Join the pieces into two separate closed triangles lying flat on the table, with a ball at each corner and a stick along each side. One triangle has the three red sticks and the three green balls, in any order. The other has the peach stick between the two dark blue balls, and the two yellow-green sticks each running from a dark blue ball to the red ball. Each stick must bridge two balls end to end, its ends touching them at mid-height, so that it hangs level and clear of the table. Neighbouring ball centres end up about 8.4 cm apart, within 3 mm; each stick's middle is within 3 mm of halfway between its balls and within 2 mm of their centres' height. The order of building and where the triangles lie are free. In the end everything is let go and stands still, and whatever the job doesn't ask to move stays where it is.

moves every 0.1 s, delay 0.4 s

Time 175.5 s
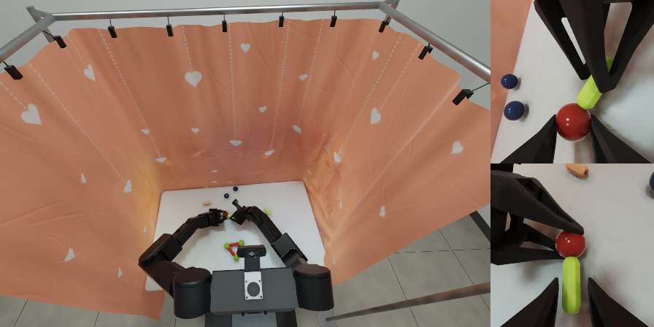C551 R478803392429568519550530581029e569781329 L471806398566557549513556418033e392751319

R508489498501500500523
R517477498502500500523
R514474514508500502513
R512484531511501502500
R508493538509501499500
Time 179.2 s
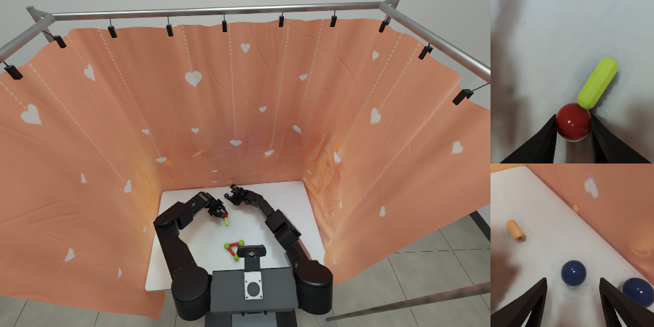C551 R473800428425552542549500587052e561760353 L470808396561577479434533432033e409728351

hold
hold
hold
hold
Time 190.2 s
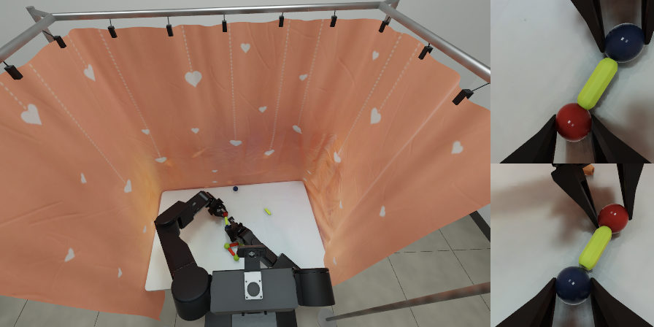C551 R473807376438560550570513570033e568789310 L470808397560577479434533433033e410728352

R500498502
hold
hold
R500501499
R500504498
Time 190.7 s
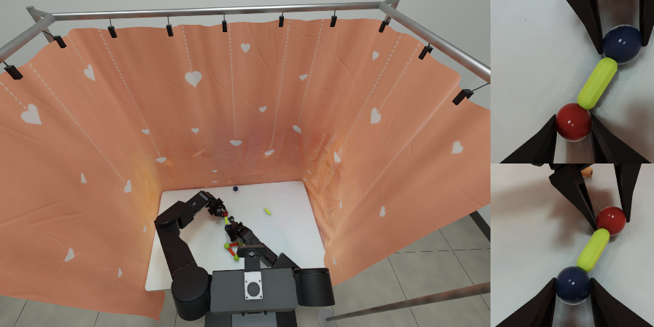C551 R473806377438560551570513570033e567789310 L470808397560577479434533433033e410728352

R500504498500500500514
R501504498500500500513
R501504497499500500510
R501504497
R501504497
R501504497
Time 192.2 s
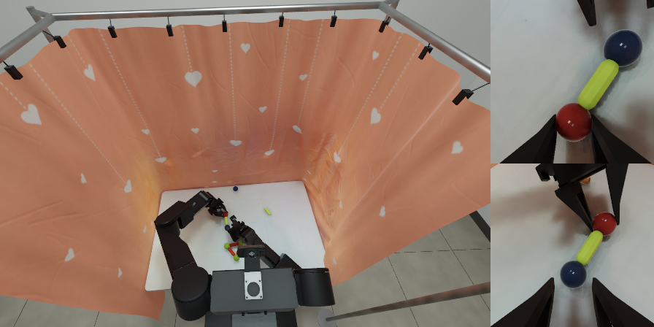C551 R476800375439561551570513570037e570789309 L470808397560577479434534433033e410728352

R526496508501502497500
R519492508
R516491507
R518492508502500499500
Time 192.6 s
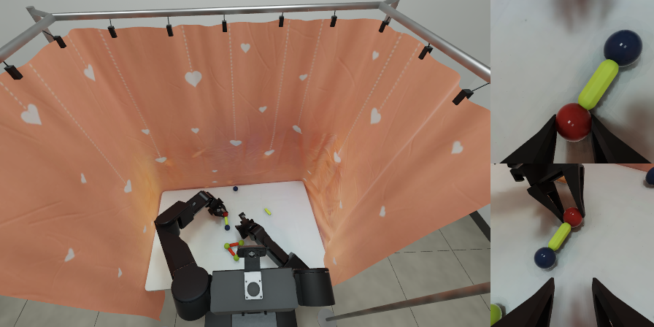C551 R491797378443563552573510568037e580787309 L470808397560577479434534433033e410728352

R519494508502501498500
R512493505
R509493503
R510493504
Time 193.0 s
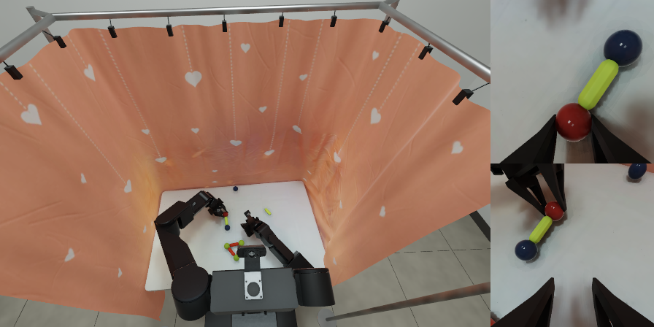C551 R498797381444564553574509567037e585786309 L470808397560577479434534433033e410728352

R510493504502500499500
R510493504
R509493503
R506493502
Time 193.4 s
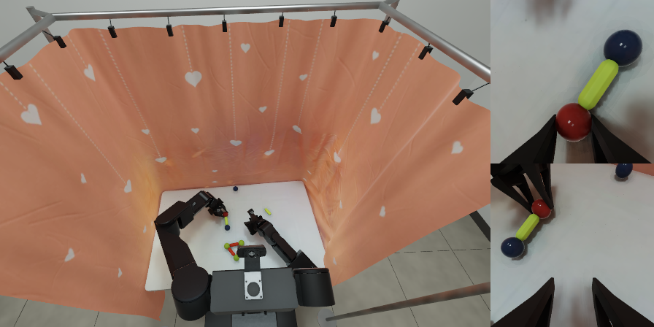C551 R502797383445565553575509566037e588784310 L470808397560577479434534433033e410728352

R504494501
R501493501
R501493500
R501493500
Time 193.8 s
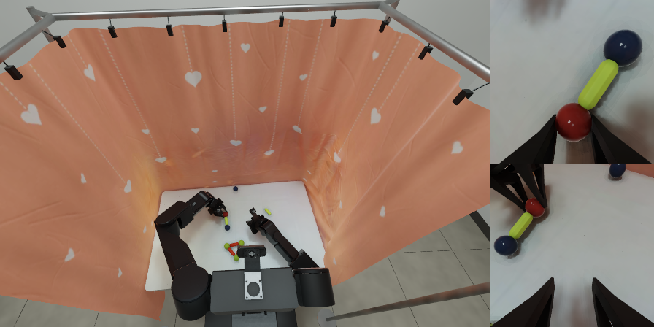C551 R505797384446565554575508566037e590783310 L470808397560577479434534433033e410728352

R501493500
R501495501
R501498501
hold
hold
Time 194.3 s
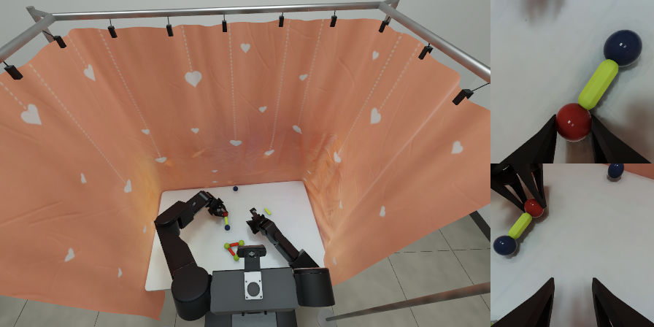C551 R506796384446565554575507566037e591783310 L470808397560577479434534433033e410728352

hold
R504500503500501499500e499501499
R514502512501501498500e499502497
R528504523501503497500e498503494
R542513530500505496500e496505491
R551521531498506495500e495506488
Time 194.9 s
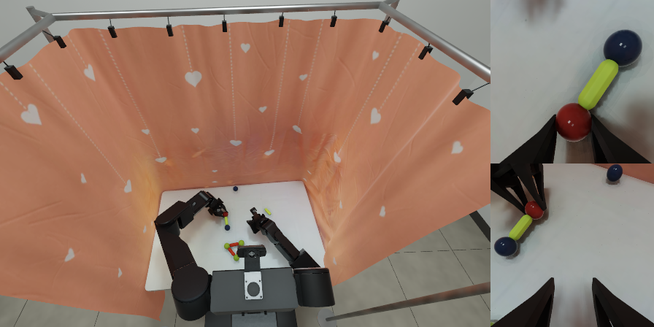C551 R506795384446564554575507566037e591783310 L470808397560577479434534433033e410728352

R553524526496506496500e492507488
R550526517495506497500e492507487
R542527509494505498500e493506488
R526524501495503499500e494505490
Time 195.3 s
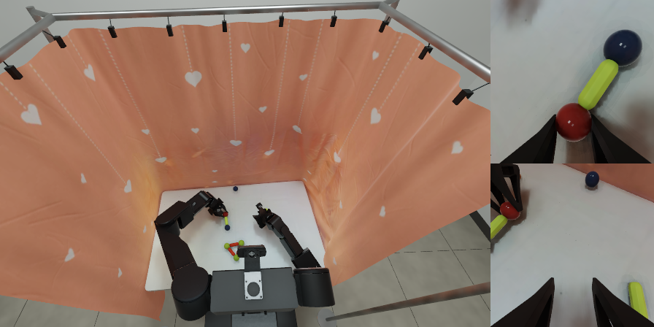C551 R517794394449564558575500566037e592783309 L470808397560577479434534433033e410728352

R510518498496503500500e495504494
R499514495496501500500
R495512495497500500500
R495512496
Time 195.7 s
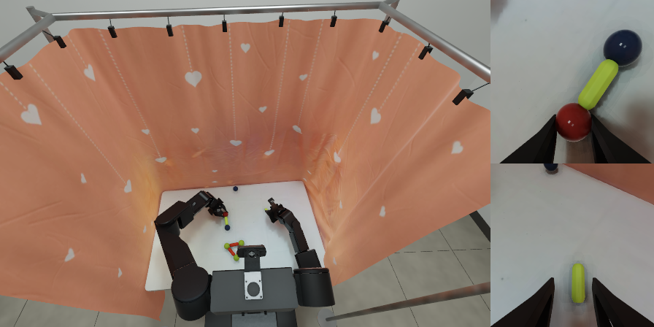C551 R536798402455567559578497563037e591785306 L470808397560577479434534433033e410728352

R495512496
R495512495497500501500
R496509496
R498506497
R499502499
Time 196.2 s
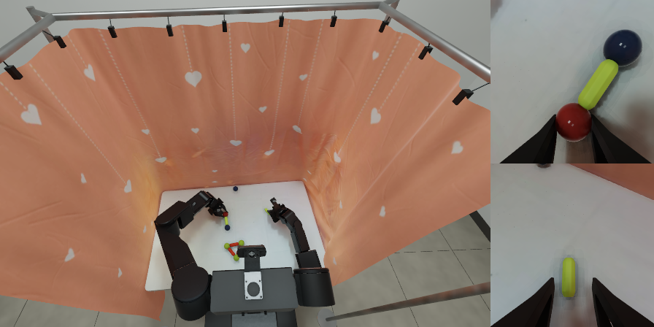C551 R538799403456568559579497562037e591785305 L470808397560577479434534433033e410728352

hold
hold
R499504500
R499507501
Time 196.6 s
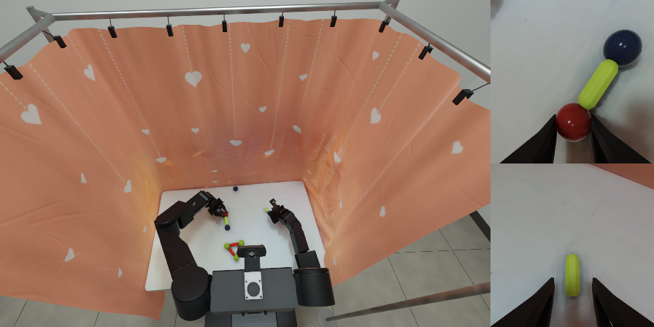C551 R537801402456569558579499561037e590785304 L470808397560577479434534433033e410728352

R499511501
R498513501
R497514500499498499500
R496514500
R498511501
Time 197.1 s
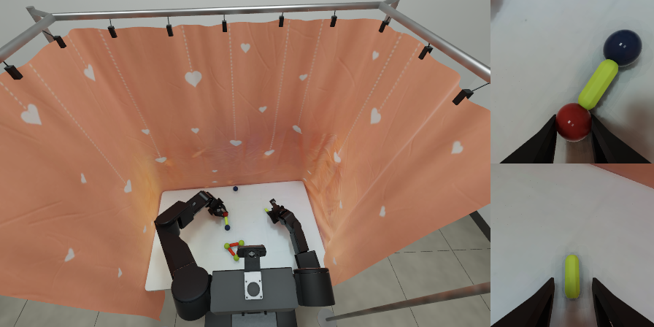C551 R537803402456568558579499561037e590785304 L470808397560577479434534433033e410728352

R499509501
R498505501
R498504501
R497502501
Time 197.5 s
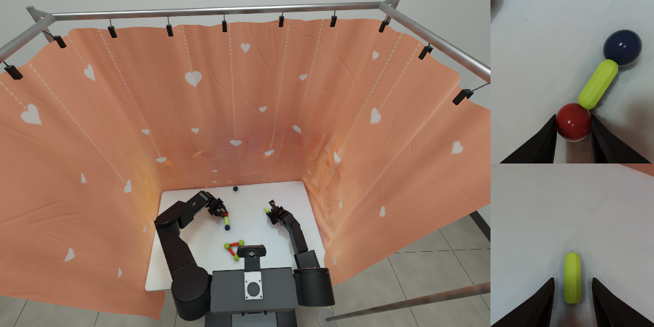C551 R536808403456569557579500562037e589786304 L470808397560577479434534433033e410728352

R497500501
R497500501
R497499501
R498499501
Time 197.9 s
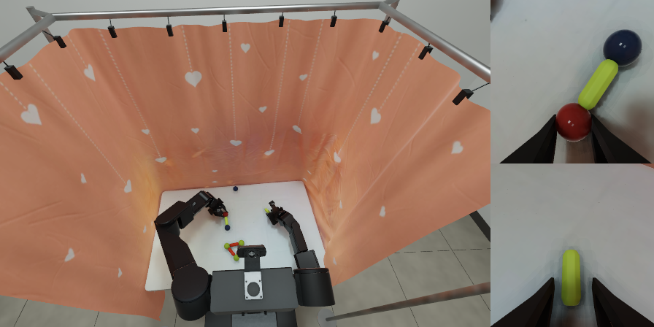C551 R537810403456569557579500561037e589786304 L470808397560577479434534433033e410728352

R497500500
R497501500500499500471
R498500500500499500472
R501501500500501499484
R504501501500501499493
R503500501500501500493
R503500501499501500493
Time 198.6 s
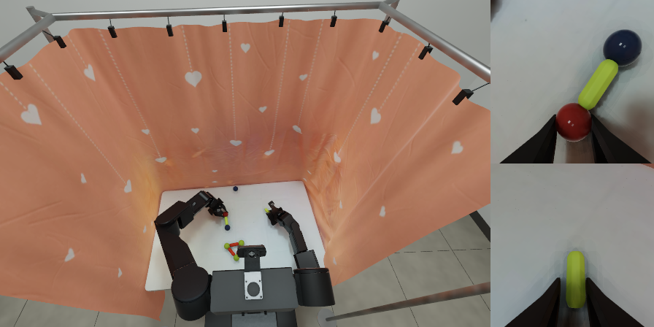C551 R535810402455569557578499563021e589786304 L470808397560577479434534433033e410728352

R504485498499499500490
R505469496500498500490
R486457496503493500490
R469452496504489501490
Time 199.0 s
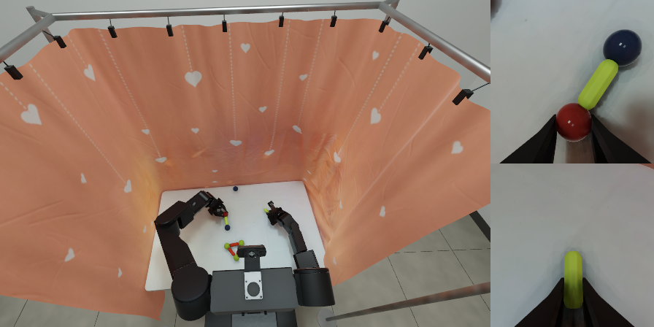C551 R535810403455569557578499563017e589786305 L470808397560577479434534433033e410728352

R458464499505487502490
R452476499505486502490
R454489496502486502490
R471491498501491502490
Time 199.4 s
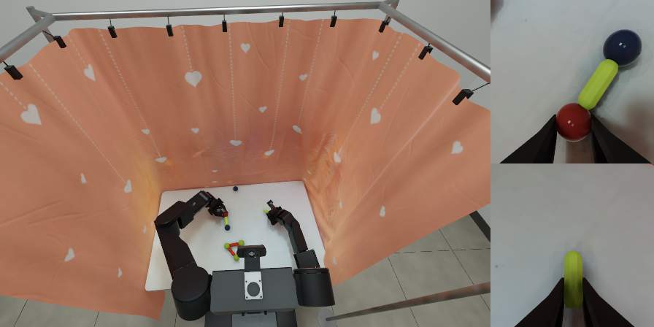C551 R533804399454573550575502567017e589785306 L470808397560577479434534433033e410728352

R474493500500491501490
R468494498500486501490
R465494499501487501490
R465494499500485501490
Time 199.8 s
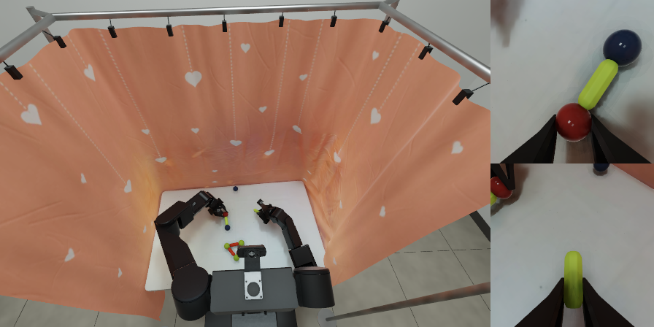C551 R518798397445571543562501578017e585784313 L470808397560577479434534433033e410728352

R463497496499481501490
R465501500499481501490
R468504500499481501490
R477514501499485500490
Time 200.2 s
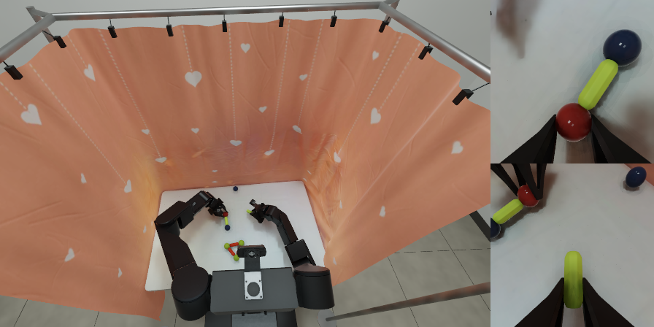C551 R507798395438571532548502588017e581782320 L470808397560577479434534433033e410728352

R484518503499491500490
R491516502499495500490
R489510501
R487503504
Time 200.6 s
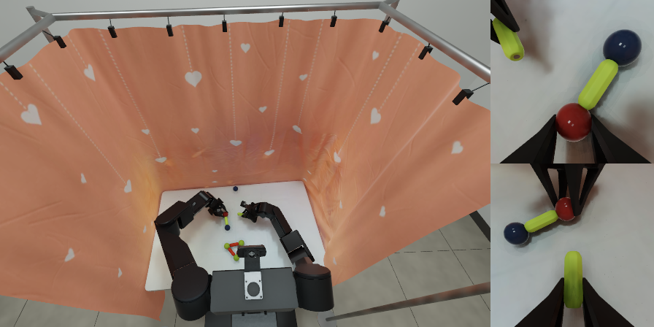C551 R494800393431571514522503597017e578778330 L470808397560577479434534433033e410728352

R485498503
R487495503
R490495503
R490494504
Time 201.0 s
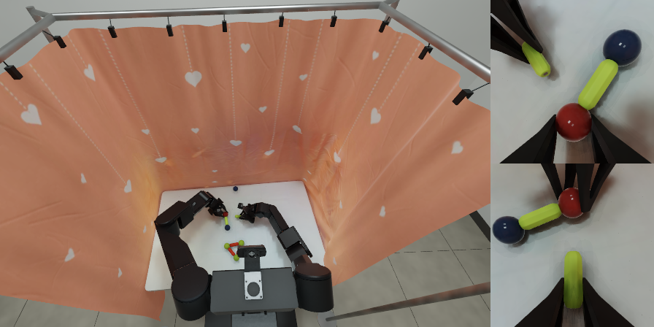C551 R491807393431572508517505598017e575776334 L470808397560577479434534433033e410728352

R488493504
R487493504
R490493503
R494494502
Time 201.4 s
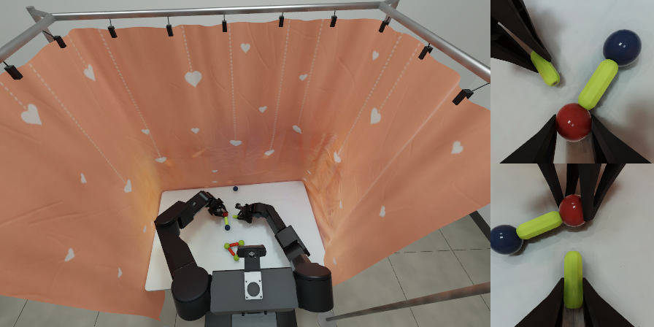C551 R487808393431572507516506599017e572776335 L470808397560577479434534433033e410728352

R497494502
R497494502
R497494502
R497494502
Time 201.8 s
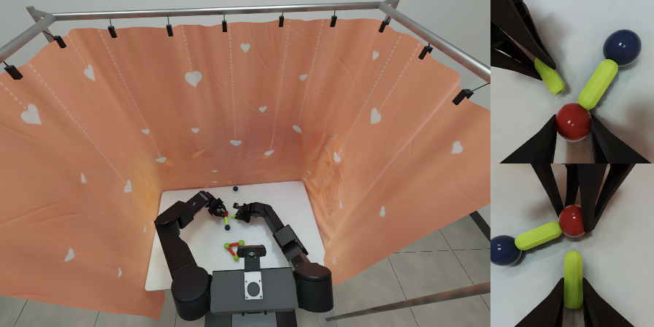C551 R484808394431572507516505599017e570776336 L470808397560577479434534433033e410728352

R497494502
R498495501
R498497500
R499498500
hold
R499498500
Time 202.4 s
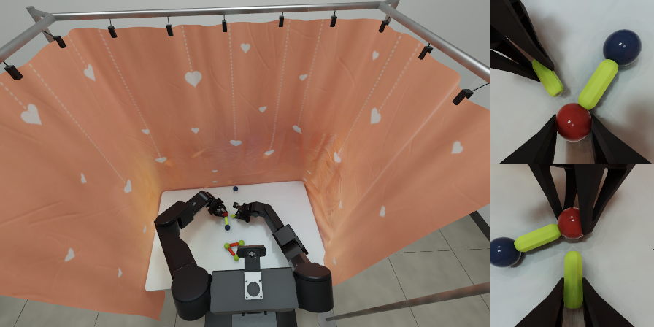C551 R484807394430571508516505599017e570775336 L470808397560577479434534433033e410728352

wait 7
R500499500
R497499501
R494499501
R495500501
R499503500
R502504500
R503504500
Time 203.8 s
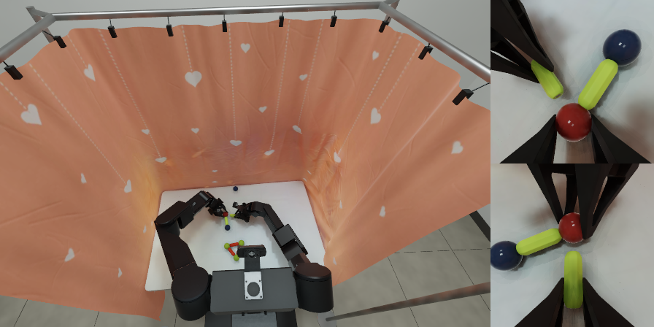C551 R483806395430571508515504599017e570775337 L470808397560577479434534433033e410728352

R502504500
R503504500
R503504500
R502504500
R502504500
R502503500
R502502500
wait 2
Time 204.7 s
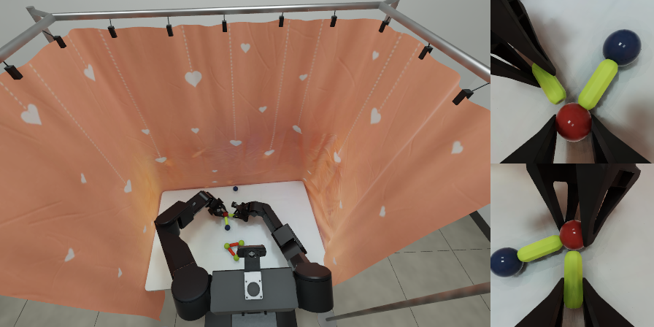C551 R482805395430571508515504599017e569775337 L470808397560577479434534433033e410728352

hold
R500501500
R498501501
R497501501
R496500502
R493498502
R493497502
R494496501
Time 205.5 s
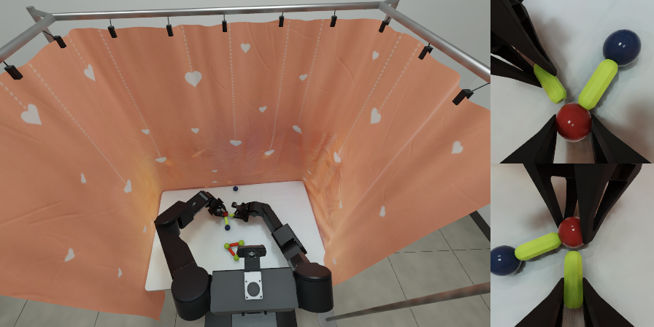C551 R482806395430571508516505599017e568775337 L470808397560577479434534433033e410728352

R496496501
R496496501
R496496501
R497496501
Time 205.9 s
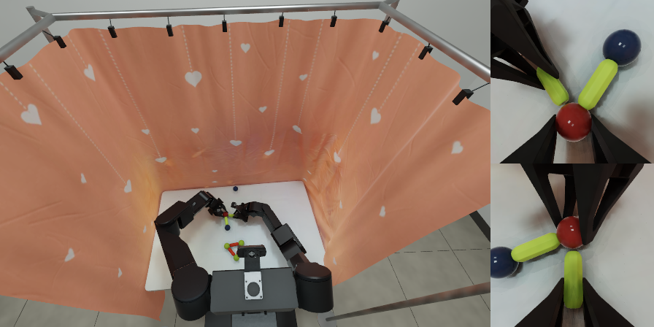C551 R481807395431572508516505599017e568775338 L470808397560577479434534433033e410728352

R497497500
R498497500
R498498500
R498498500
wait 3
R501499499
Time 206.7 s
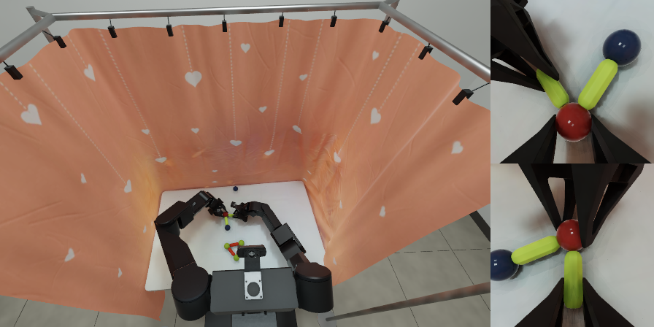C551 R481807395430571508516505599017e567775338 L470808397560577479434534433033e410728352

R501498499
R501498499
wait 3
R501499500500500500515
R501500500500500500515
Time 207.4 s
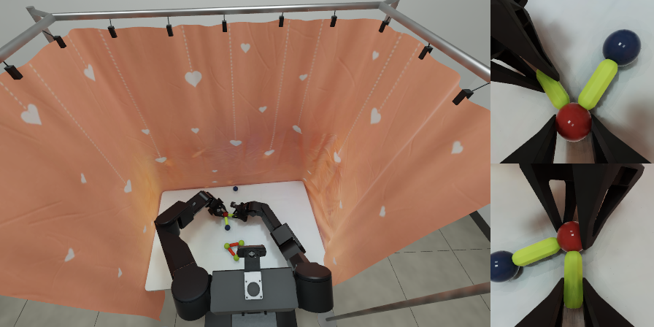C551 R480806395430571508516504599017e567775338 L470808397560577479434533433033e410728352

R501500500500500500513
hold
hold
hold
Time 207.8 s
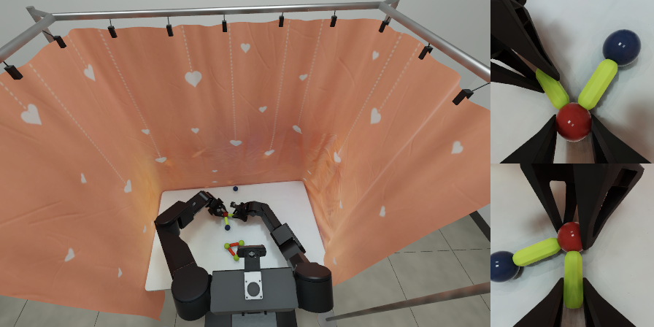C551 R480806395430571508515504599023e567775338 L470808397560577479434533433033e410728352

hold
R508489500500502500500
R515476499500503501500
R518469513504510504523
R522476526505517504523
R517489532504517504513
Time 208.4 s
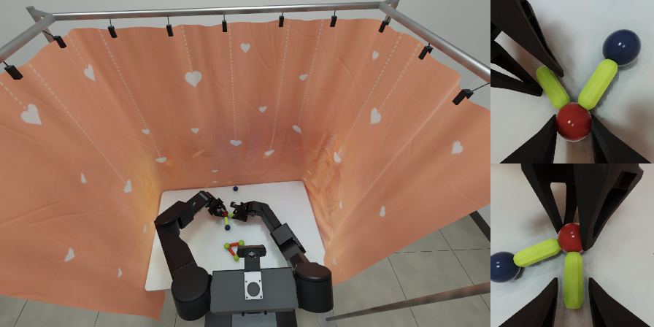C551 R481805395431572508515504599030e567775338 L470808397560577479434533433033e410728352

R509496534504515504500
R506502526502511502500
R503504527501511502500
R502500535502514504500
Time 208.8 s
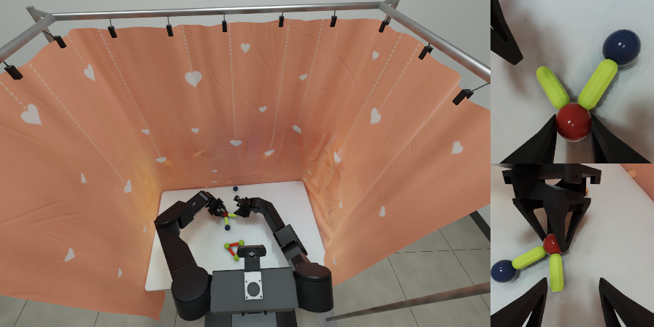C551 R485794402429567521530502595052e569776336 L470808397560577479434533433033e410728352

R502499530501511503500
R503501530501511502500
R504503535502514503500
R502503528501511503500
